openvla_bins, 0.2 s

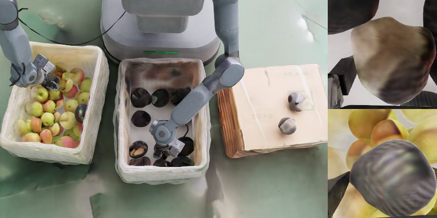R -520 -121 1929, 10 9 99, 82 56 -14, 101. L -7 194 1942, -3 34 94, -53 80 -30, 77. Camera 1924, 2 -34 -94

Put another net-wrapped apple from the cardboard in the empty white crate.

129 129 128 128 128 128 244 128 128 128 128 128 128 224
